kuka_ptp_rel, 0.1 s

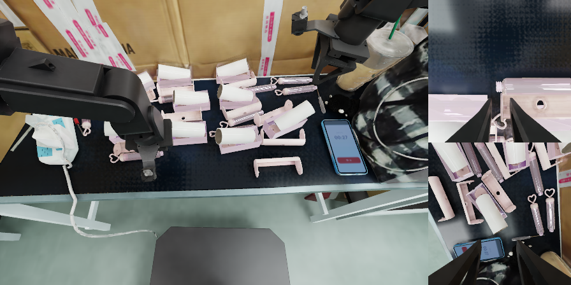R joints -96 45 107 -94 -82 30 65, 558 -195 193, 7 13 -99, 98 -17 5, 42. L joints 77 -37 -110 114 -20 -70 -13, 454 178 34, 18 2 -98, -13 99 0, 22. Torso joints 77. Base. Camera 217 24 484, 48 1 -88, 2 -100 0

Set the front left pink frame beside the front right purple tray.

R: GRIP(42.8)
L: PTP_REL {A1 0.00, A2 0.00, A3 0.00, A4 -0.03, A5 -0.08, A6 0.03, A7 0.01}
L: GRIP(0.0)
